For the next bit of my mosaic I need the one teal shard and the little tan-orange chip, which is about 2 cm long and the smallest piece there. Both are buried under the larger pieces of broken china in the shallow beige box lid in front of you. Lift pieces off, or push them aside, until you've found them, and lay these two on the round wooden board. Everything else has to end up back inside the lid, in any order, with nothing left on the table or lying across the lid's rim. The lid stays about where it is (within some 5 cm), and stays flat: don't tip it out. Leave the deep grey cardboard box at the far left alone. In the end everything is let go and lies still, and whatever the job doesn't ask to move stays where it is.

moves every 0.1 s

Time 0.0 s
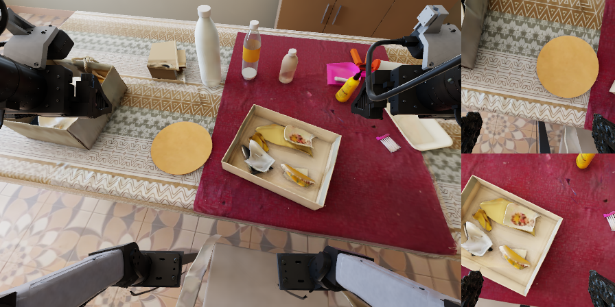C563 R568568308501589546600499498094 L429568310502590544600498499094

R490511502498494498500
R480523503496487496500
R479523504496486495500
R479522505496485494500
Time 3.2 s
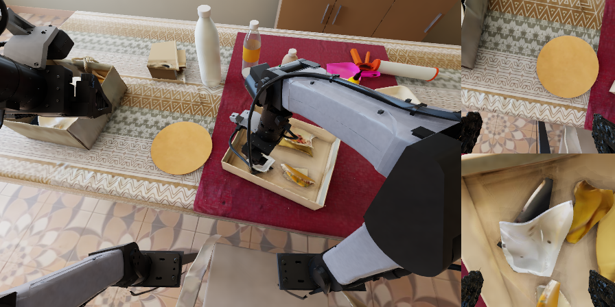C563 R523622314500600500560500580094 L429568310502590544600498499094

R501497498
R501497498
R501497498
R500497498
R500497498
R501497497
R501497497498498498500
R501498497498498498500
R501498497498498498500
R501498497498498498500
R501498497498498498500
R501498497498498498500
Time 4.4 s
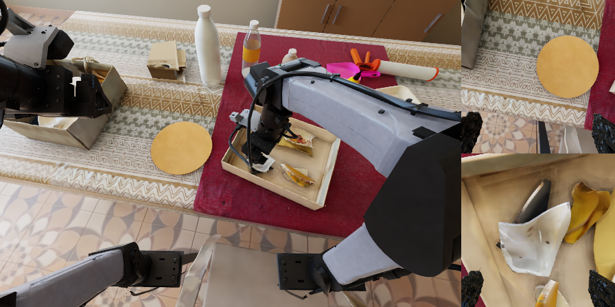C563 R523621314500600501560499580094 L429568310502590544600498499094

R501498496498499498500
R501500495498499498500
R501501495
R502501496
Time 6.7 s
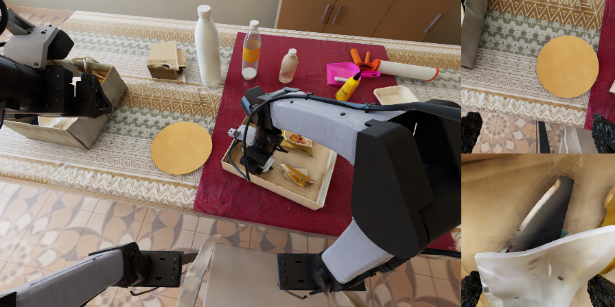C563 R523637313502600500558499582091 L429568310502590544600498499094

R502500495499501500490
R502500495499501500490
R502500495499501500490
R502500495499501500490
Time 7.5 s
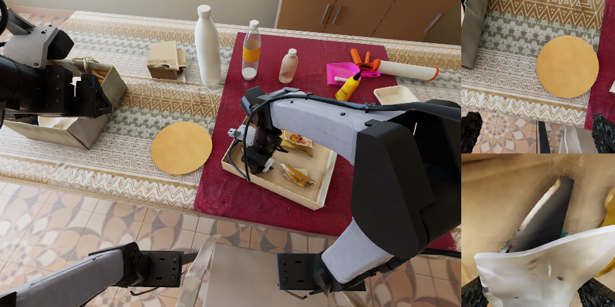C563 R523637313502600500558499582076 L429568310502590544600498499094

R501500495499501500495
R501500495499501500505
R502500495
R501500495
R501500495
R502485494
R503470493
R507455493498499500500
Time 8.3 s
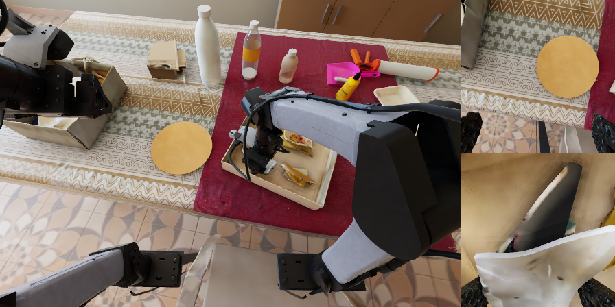C563 R524635311503600497558501582076 L429568310502590544600498499094

R508441498501498501500
R521452502503491502500
R536471500503484502500
R537487498501484501500
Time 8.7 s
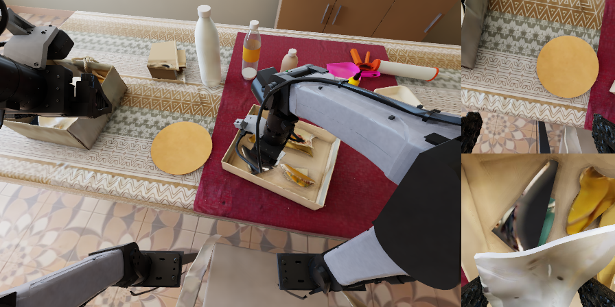C563 R529623312501600500552499585076 L429568310502590544600498499094

R539496495500482500500
R538497494500479500500
R535496495501480501500
R539493497502480501500
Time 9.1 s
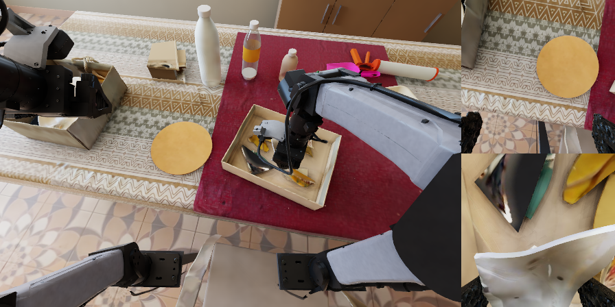C563 R541623310502600498538501592076 L429568310502590544600498499094

R540494497502478501500
R536495496502479501500
R539497496502478500500
R540498497502476500500
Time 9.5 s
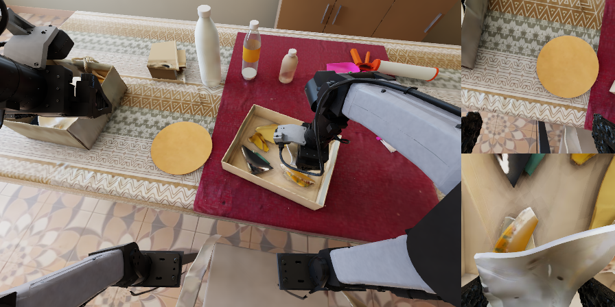C563 R553623308502600498522502598076 L429568310502590544600498499094

R534498498503479500500
R522509501503485501500
R511517503503490501500
R506522507504494501500
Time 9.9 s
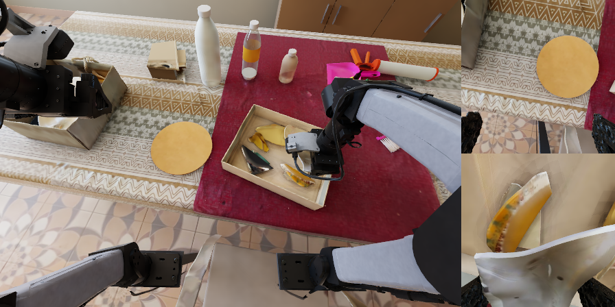C563 R560626306502600497509503600076 L429568310502590544600498499094

R506521509504497501500
R504519510504499501500
R503518509
R503517507
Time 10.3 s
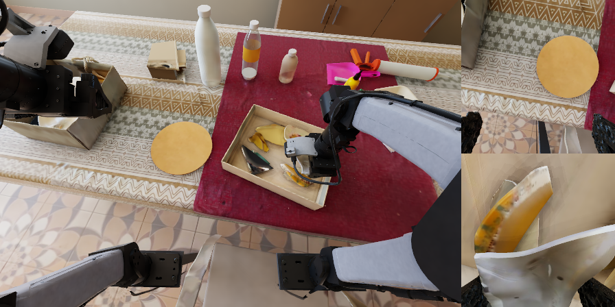C563 R560631307502600498508502600076 L429568310502590544600498499094

R502516506
R502515506
R502513506
R502508505
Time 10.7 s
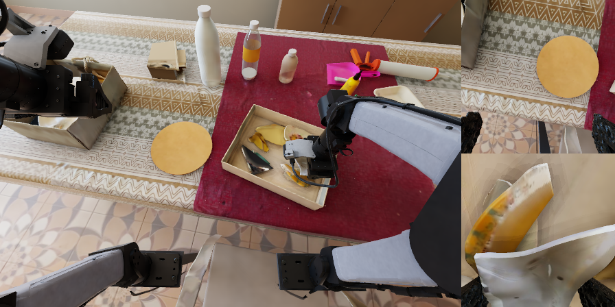C563 R560634307502600499508501600076 L429568310502590544600498499094

R502503503501501501500
R502502502
R502502502
R502502502500501501514
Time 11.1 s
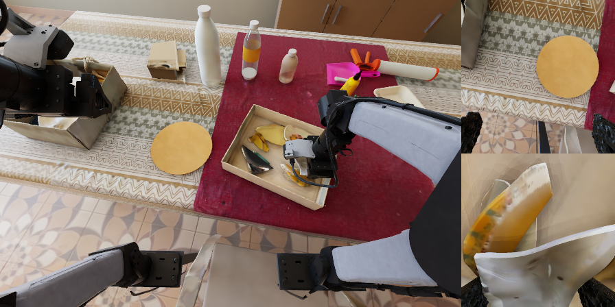C563 R560634307502600499508501600078 L429568310502590544600498499094

R502502502500501501514
R502502502500501501509
R502502502
R502502502
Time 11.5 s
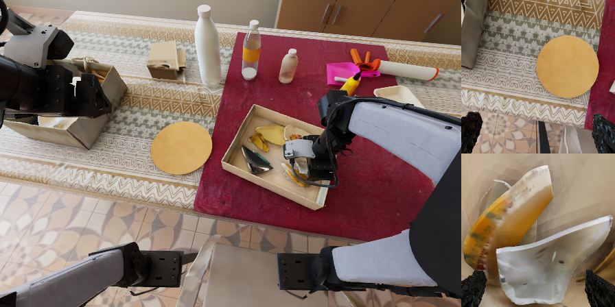C563 R560634307502600499508501600088 L429568310502590544600498499094

R501502502
R501502502
R500502502
R500501503
R499501503
R499501503
R499501503
R499501503
R499501503
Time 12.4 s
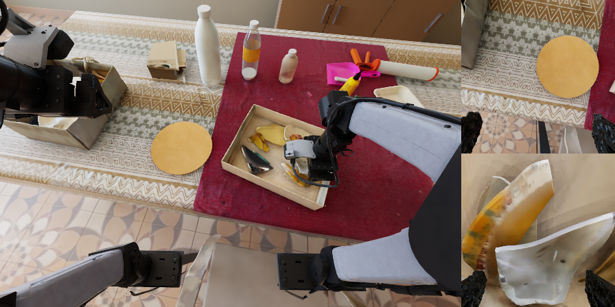C563 R561635307502600498508502600088 L429568310502590544600498499094

R499500503
R499500503
R499499503
R499499503
R499475500
R498450498500500501500
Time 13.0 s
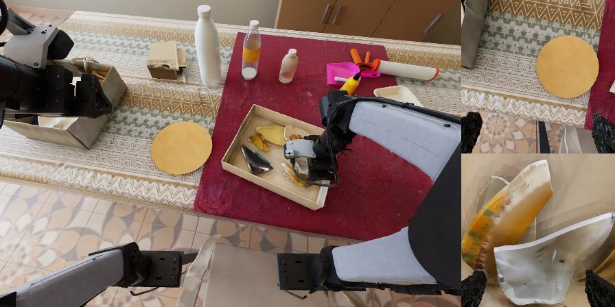C563 R561633308502600498508502600088 L429568310502590544600498499094

R489442499500506501495
R479443497501512501495
R467468494499518501490
R458488495498522501492
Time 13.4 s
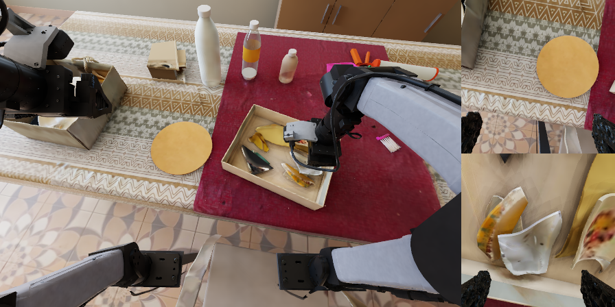C563 R555620311502600502517498599079 L429568310502590544600498499094

R467496496498520501500
R467499499498523501500
R464501501499526501500
R470500501499521501500
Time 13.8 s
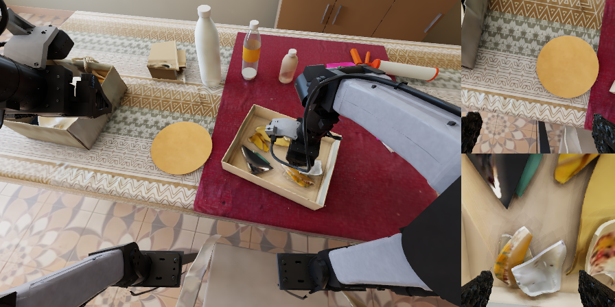C563 R545621311502600500535499594077 L429568310502590544600498499094

R465500501500522501500
R463499505501525501500
R470498505501521501500
R467500505501521501500
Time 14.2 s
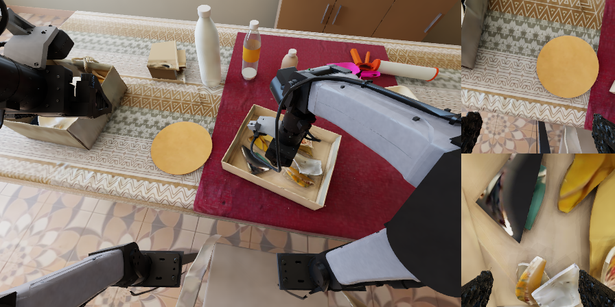C563 R535623311502600499551500586077 L429568310502590544600498499094

R469500505501522501500
R469499506501521501500
R469499505501518501500
R474498504502516501500
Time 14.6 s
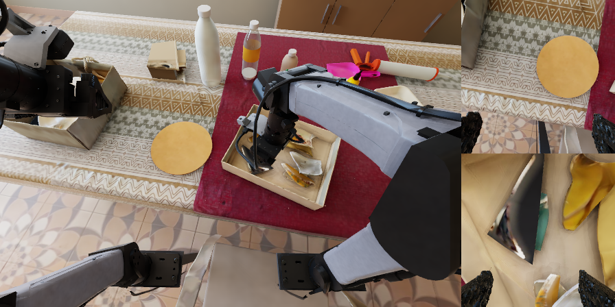C563 R527624312503600498564500576077 L429568310502590544600498499094

R478498503501515501500
R481498503501512501500
R483498504501510501500
R485498502501509501500
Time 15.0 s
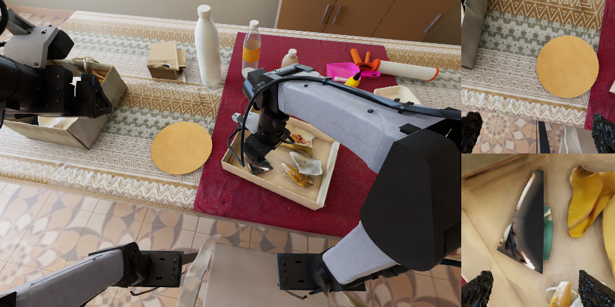C563 R523624313503600498572499569077 L429568310502590544600498499094

R485498502501508501500
R486497502501506501500
R489496501501503501500
R493495499
